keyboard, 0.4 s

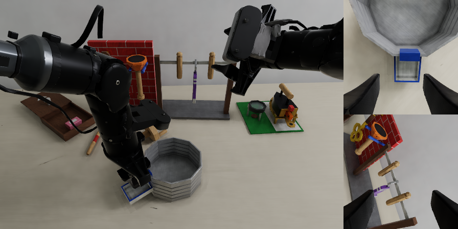R 105 197 455, -54 31 78, 36 -75 55, 70. L -89 372 292, 4 100 5, 56 2 -83, 54. Camera 452, -1 62 78, 100 2 0

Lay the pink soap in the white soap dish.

L> a71 r20 w79 i4 q8 l6
